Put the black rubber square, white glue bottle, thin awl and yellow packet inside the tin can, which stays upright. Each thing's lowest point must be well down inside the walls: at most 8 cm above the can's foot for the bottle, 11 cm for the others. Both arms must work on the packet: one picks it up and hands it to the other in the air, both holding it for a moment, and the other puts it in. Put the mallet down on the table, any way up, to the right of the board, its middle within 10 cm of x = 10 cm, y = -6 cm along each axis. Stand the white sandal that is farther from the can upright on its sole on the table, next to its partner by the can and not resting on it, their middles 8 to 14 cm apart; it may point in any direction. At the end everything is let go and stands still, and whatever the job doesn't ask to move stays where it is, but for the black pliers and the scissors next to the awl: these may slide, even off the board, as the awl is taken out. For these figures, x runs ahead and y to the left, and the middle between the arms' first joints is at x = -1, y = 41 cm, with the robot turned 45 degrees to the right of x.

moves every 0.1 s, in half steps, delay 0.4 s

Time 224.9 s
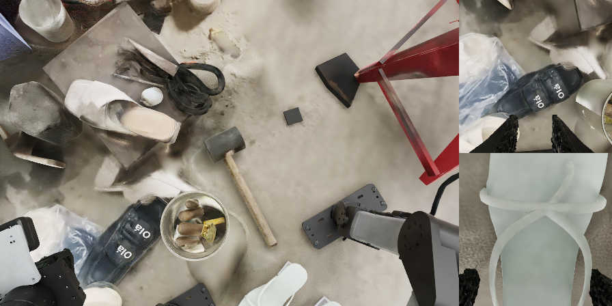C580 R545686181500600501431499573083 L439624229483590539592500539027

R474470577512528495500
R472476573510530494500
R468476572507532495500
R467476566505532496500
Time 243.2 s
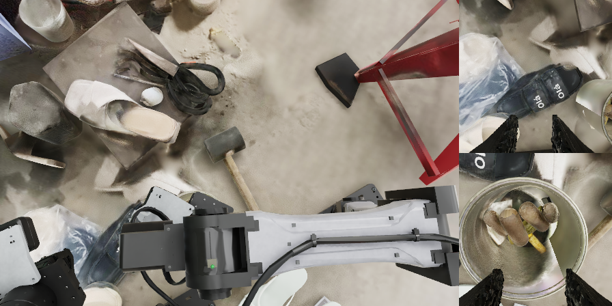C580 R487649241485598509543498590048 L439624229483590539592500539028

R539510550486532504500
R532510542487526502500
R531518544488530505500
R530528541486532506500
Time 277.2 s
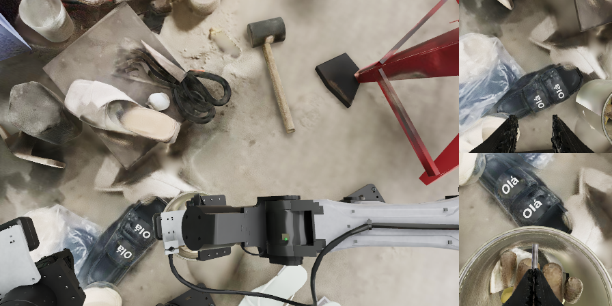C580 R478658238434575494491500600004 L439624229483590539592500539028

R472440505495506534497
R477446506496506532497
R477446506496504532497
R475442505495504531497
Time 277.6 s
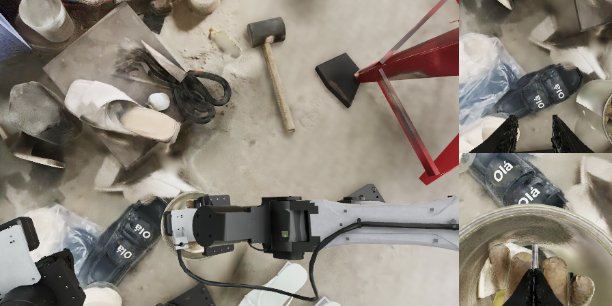C580 R479665239432573495492499600004 L439624229483590539592500539028

R479452505496504528497
R484460505497504523497
R487468507497504519497
R490470506499504515497
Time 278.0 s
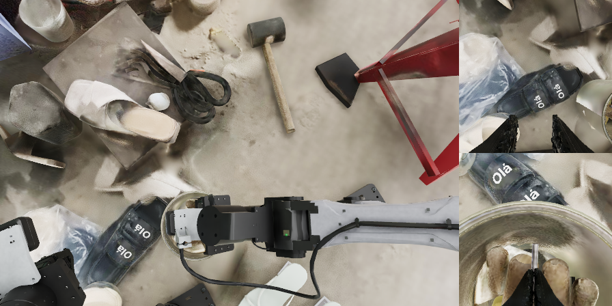C580 R478666239428570495493499600004 L439624229483590539592500539028

R493472505498504512497
R494474506499502511497
R496474507500502509497
R497476505498502508497
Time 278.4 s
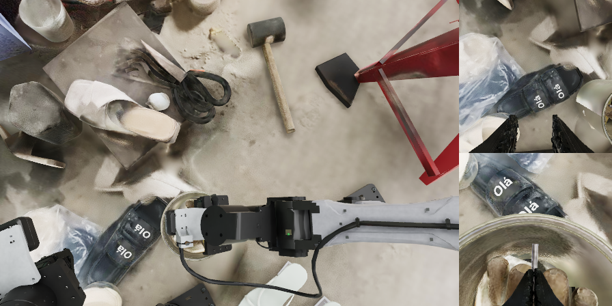C580 R477665239424565495493500600004 L439624229483590539592500539028

R497474505498502508497
R497474505498502508497
R497476505499502506497
R496476503499502506497
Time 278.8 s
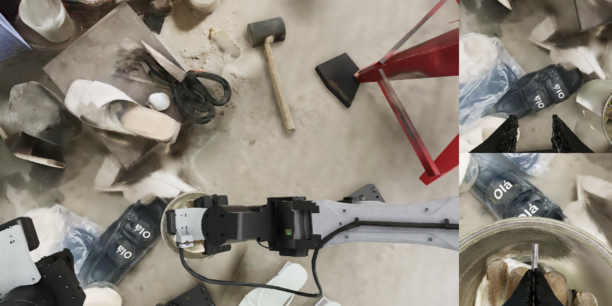C580 R476665239423564495493500600004 L439624229483590539592500539028

R496480503
R496484503
R495488502
R495490502
R495490502
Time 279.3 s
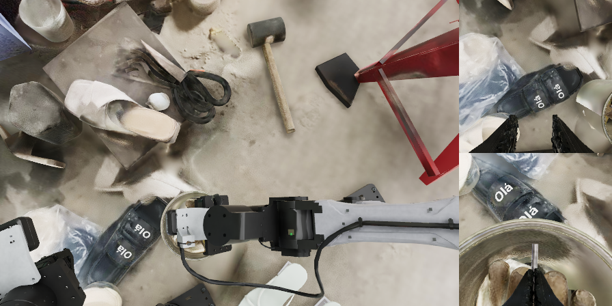C580 R476664239422563495493500600004 L439624229483590539592500539028

R495490502
R495490502
R495490502
R495492502
R497494501
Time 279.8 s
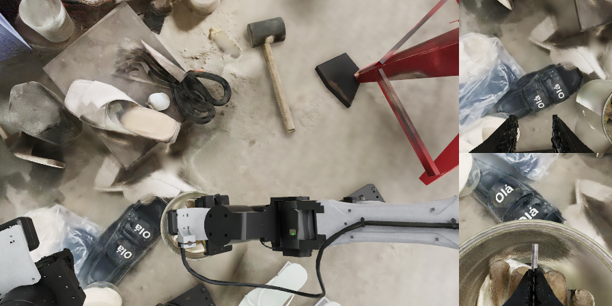C580 R477663239422563495493500600004 L439624229483590539592500539028

hold
hold
hold
hold
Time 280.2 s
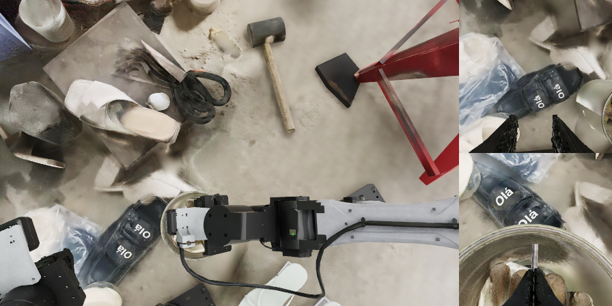C580 R476662239422562495494500600004 L439624229483590539592500539028

R500500500502500501521
R500498500502500501521
R510478503500500487515
R520460504502500471500
R529446504503498461500
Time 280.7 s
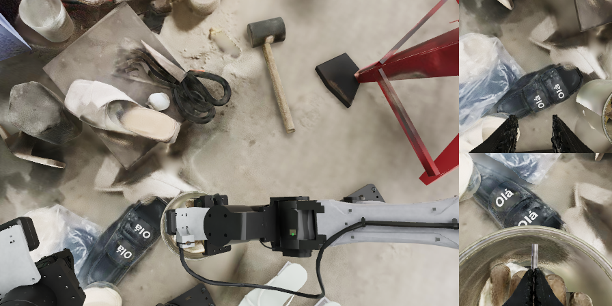C580 R476662239421562495494500600006 L439624229483590539592500539028

R546460504503498447500
R563492505506498435500
R570512506506498426500
R563538505505496437500
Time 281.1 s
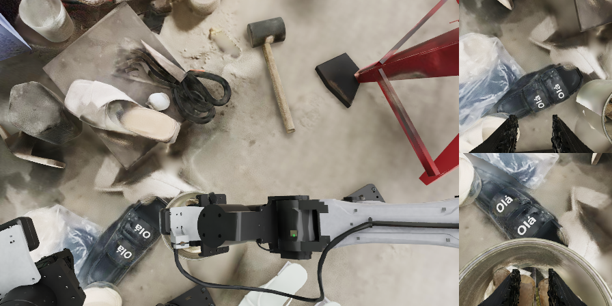C580 R475654239423564496495501600023 L439624229483590539592500539028

R554550504503496452500
R545558501503496465500
R530548500503496474500
R518540501503496481500
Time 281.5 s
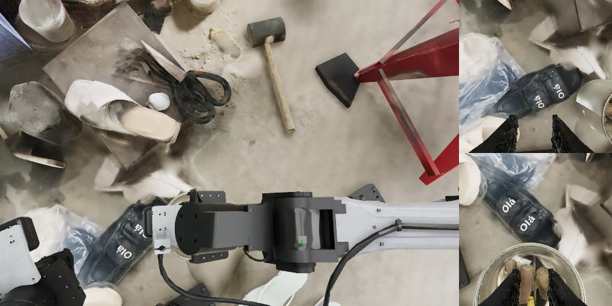C580 R477640240435576497496501600023 L439624229483590539592500539028

R512536499502496483500
R509530500502496488500
R507520499502498492500
R504510500
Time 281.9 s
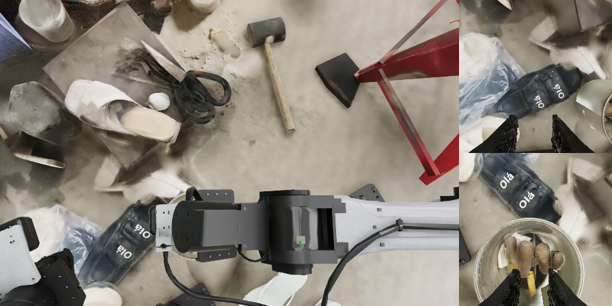C580 R482643240444583497496501600023 L439624229483590539592500539028

R503508499
R503508499
R503508499
R503506499
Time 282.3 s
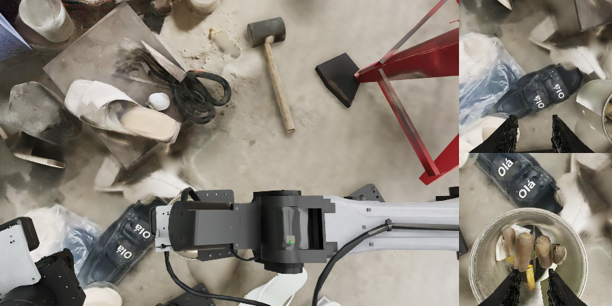C580 R483646240449586497494500600023 L439624229483590539592500539028

R501504498
hold
hold
hold
hold
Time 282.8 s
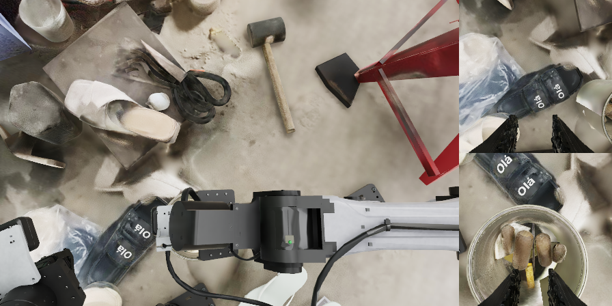C580 R484647241449586497494500600023 L439624229483590539592500539028

hold
R501496528501492503536
R502492556502486505536
R504490577501478507518
R505484575500470509500
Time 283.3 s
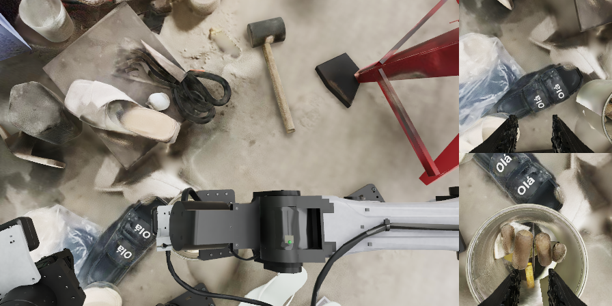C580 R484647241450586497494500600023 L439624229483590539592500539028

R505482566499462511500
R502482535497464510500
R497476535496462512500
R493466542497460514500
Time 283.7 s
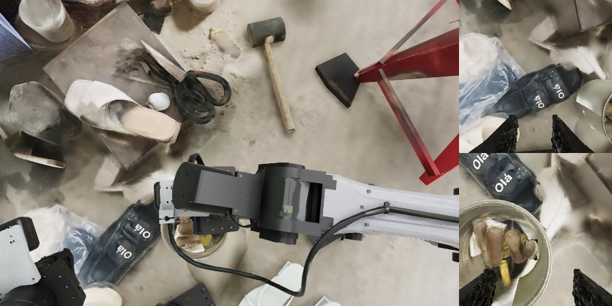C580 R484647252449586499494497600059 L439624229483590539592500539028

R493462560498460517500
R494466540499468515500
R497468535499464515500
R499468540497462514500
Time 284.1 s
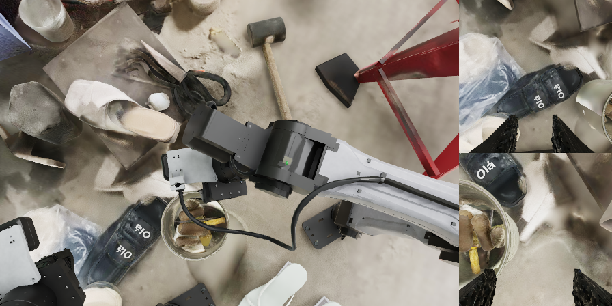C580 R486648264449586494483497598059 L439624229483590539592500539028

R497464560498462517500
R498470542497470514500
R493474535496466516500
R489474537494462515500
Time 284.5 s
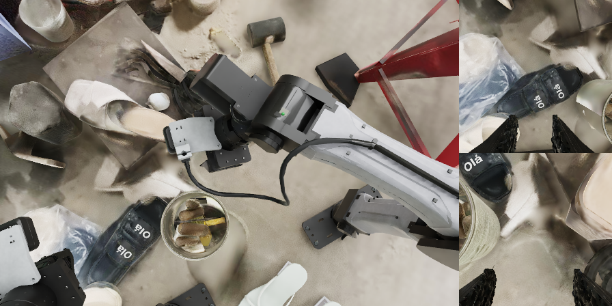C580 R487646275447584489472495596059 L439624229483590539592500539028

R482476550496462516500
R475488555496464516500
R466494543494462515500
R459496535493462517500
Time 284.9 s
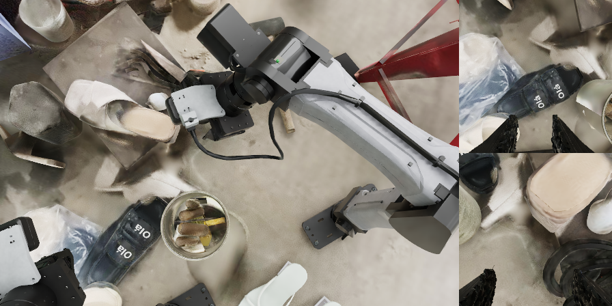C580 R486645287446583484461493592059 L439624229483590539592500539028

R460498524491468516500
R467498510491474513500
R470494500491478513500
R473490495490482510500
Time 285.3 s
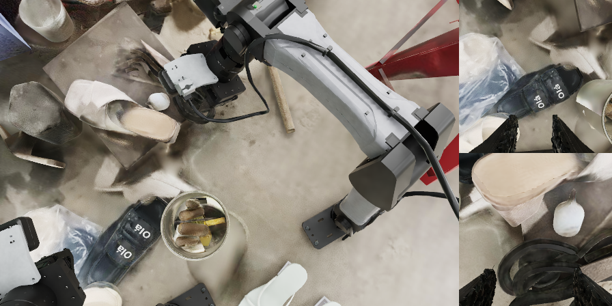C580 R481646300446581477448489585059 L439624229483590539592500539028

R477490492490486510500
R481490490488488509500
R483490489486490509500
R481490490487490507500
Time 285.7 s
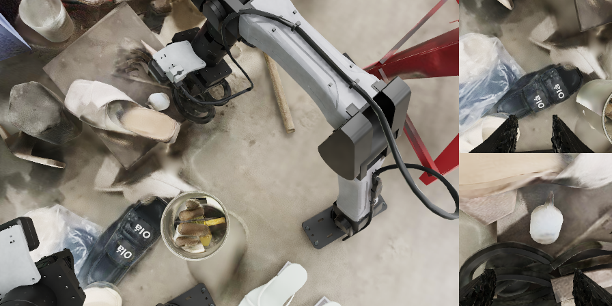C580 R476649306446580472439486578059 L439624229483590539592500539028

R482490488487490507500
R484492487487490507500
R491490484487494507500
R492488482487494507500
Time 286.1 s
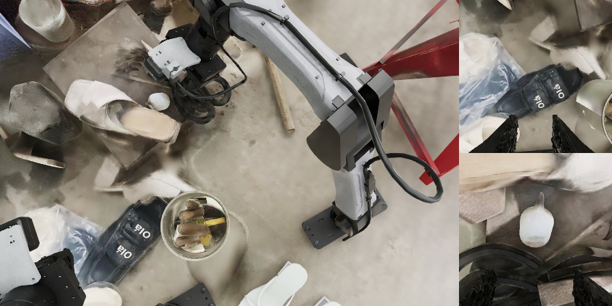C580 R473650308446579470436485575059 L439624229483590539592500539028

R495486479487496507500
R494486481487496507500
R494486481486498506500
R494486481486498506500
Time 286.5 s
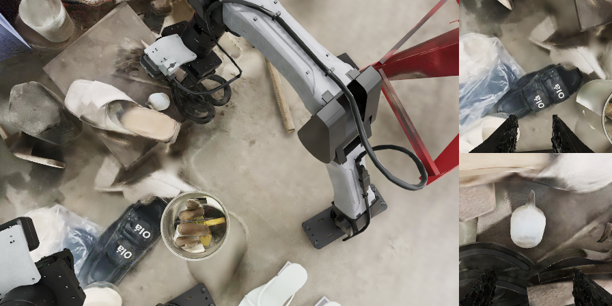C580 R471651309447579469434484573059 L439624229483590539592500539028

R495488484488498505500
R498492487491498504500
R498496492
R499498497
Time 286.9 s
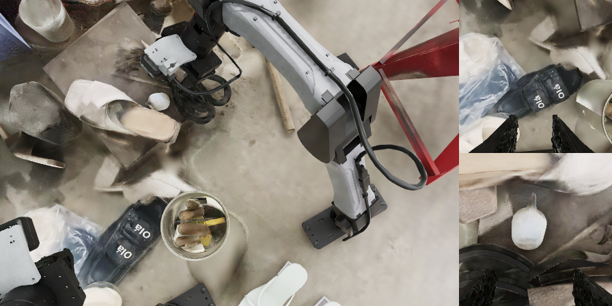C580 R471651309446578468434485573059 L439624229483590539592500539028

hold
hold
hold
R488518493
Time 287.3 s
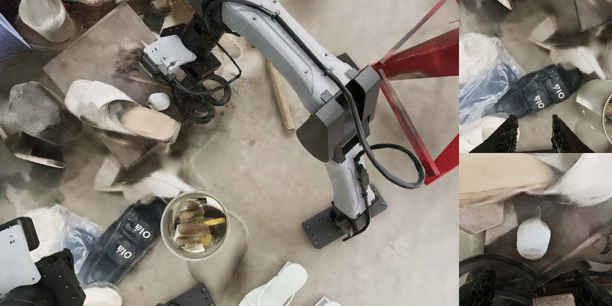C580 R471649307445575464433487573059 L439624229483590539592500539028

R476534485
R468548483
R462542482
R460526490509502505500
R470508500511504506500
R476504503511504506500
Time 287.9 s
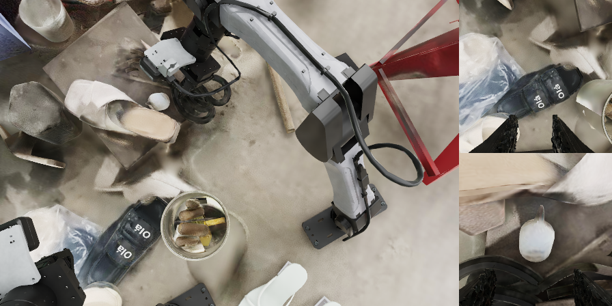C580 R470653305446575461433490573059 L439624229483590539592500539028

R480506503509504505500
R482510499507504504500
R481508497507504504500
R481508497507504504500
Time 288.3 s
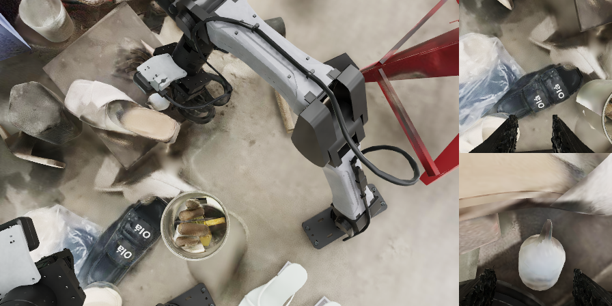C580 R466659302447575460432490573059 L439624229483590539592500539028

R481506497509504505500
R481504497510502503500
R485498499510502503500
R489492503510502503500
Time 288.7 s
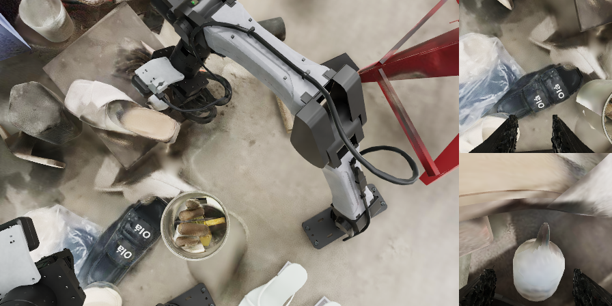C580 R464661302447575460432491573059 L439624229483590539592500539028

R492492507510504503500
R492492507510504503500
R492492507510504503500
R494492506510504503500
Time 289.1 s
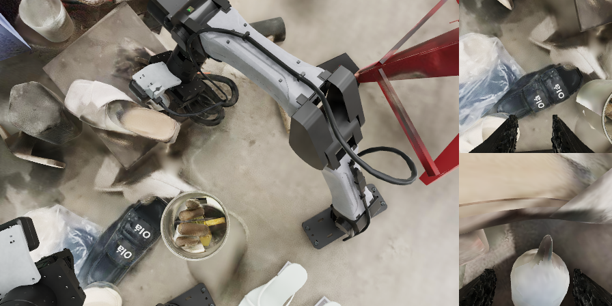C580 R463663300447575460432491573059 L439624229483590539592500539028

R497492505508504502500
R499492506506502501500
R501492507506502501500
R500492504
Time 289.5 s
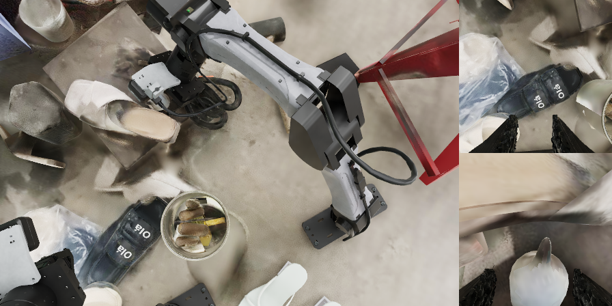C580 R462663300447575460432490573059 L439624229483590539592500539028

R501492503
R500492500
R502496496
R502496496
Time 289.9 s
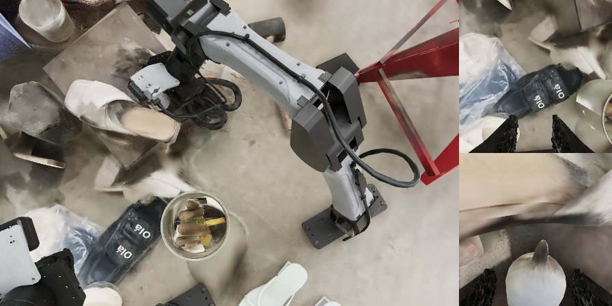C580 R462663301446575462433489573059 L439624229483590539592500539028

R500496496
R500496496
R499498497
hold
R499498497499500502460
R499498497499498502460
R499498497499498502460
R499498497499500502464
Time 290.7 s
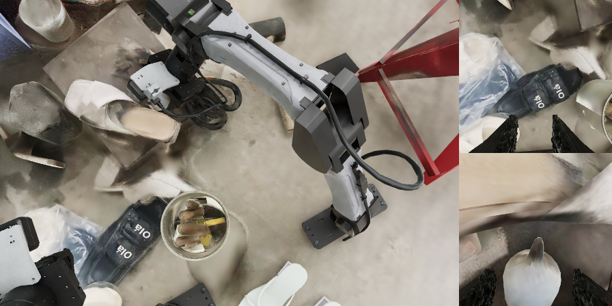C580 R462663301446576464434487574059 L439624229483590539592500539028

R498496499499500502464
R498496499499500502464
R509480505
R517464511
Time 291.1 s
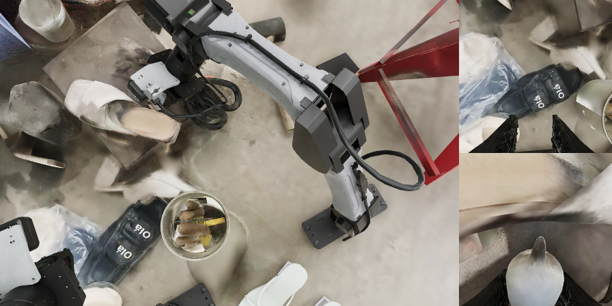C580 R462663301446576464434487574036 L439624229483590539592500539028

R534436521
R548414524
R578416510500504491490
R601428486499506481490
R606450455501506473490
R601466443504508468490
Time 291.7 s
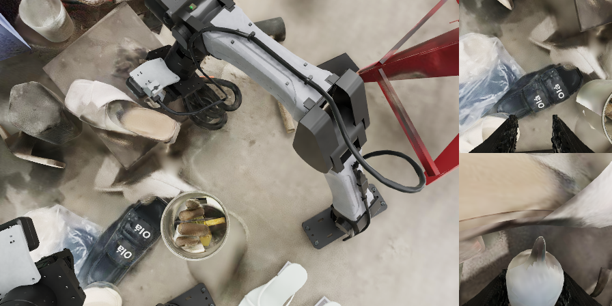C580 R463657303444575465433485573036 L439624229483590539592500539028

R591488445503510465490
R572508441504512463490
R556520430503514461490
R541524429504514463490
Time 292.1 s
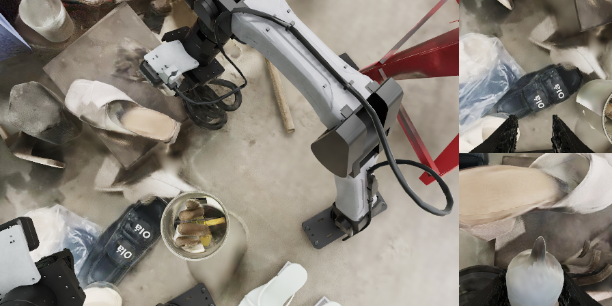C580 R474644302445577469435483574036 L439624229483590539592500539028

R526522430506516467490
R519524435508518468490
R511526433512520470490
R504526434513520471490
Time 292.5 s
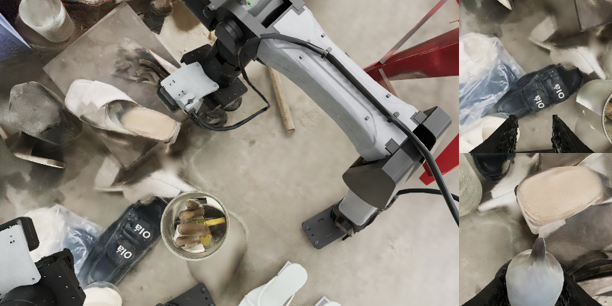C580 R484641290454585473435489575036 L439624229483590539592500539028

R502526437515522472490
R499524443517524473490
R500522470513522480490
R500520470515524481490
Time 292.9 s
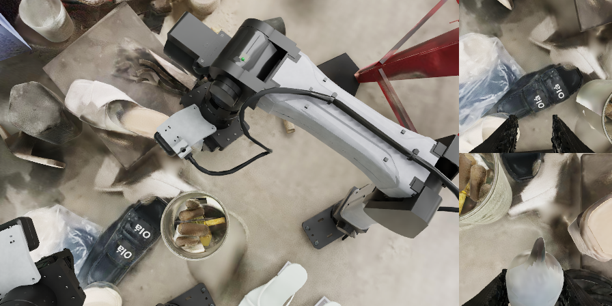C580 R486643275466591475436497577036 L439624229483590539592500539028

R499520463516524479490
R498522444517522477490
R499518461515518481490
R502524467516520479490
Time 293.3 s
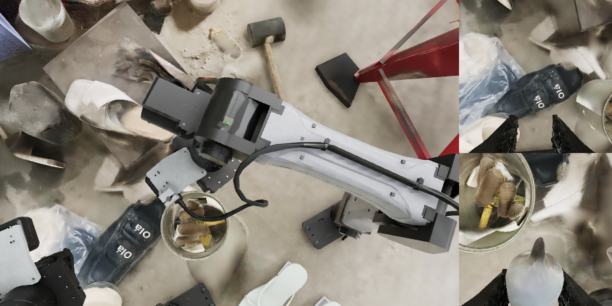C580 R486645262475595480438500579036 L439624229483590539592500539028

R502530462518522475490
R500532457519520474490
R501554460520518468490
R504574480522518464490
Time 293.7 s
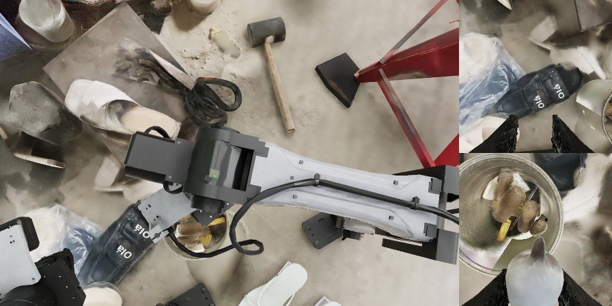C580 R485646250480597485441501581036 L439624229483590539592500539028

R506586501524516463490
R509586514523514465490
R511584522523510469490
R507566524520508476490
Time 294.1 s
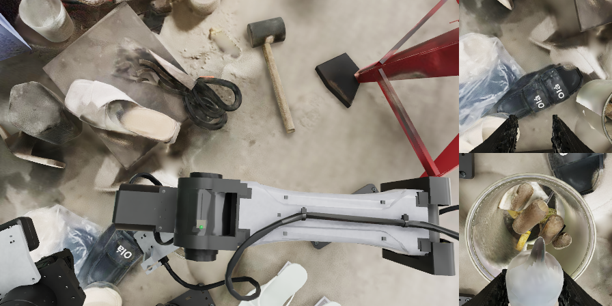C580 R485649240488599490445502583036 L439624229483590539592500539028

R505558521519506481490
R499554520517504484490
R499558518517502482490
R499556518517502482490
